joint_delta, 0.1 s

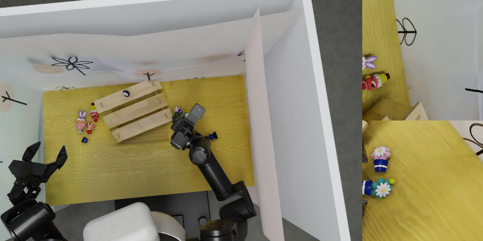R joints -7 -22 21 -110 -94 22 -82, 441 -181 63, 39 -8 -92, -63 -75 -20, 43. L joints 19 9 30 -154 -13 74 -54, 375 340 236, 79 -21 -58, -24 -97 2, 92. Camera 273 -161 1349, 12 -1 -99, -10 -99 -1

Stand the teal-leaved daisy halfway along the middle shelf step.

R475501471537430519479501
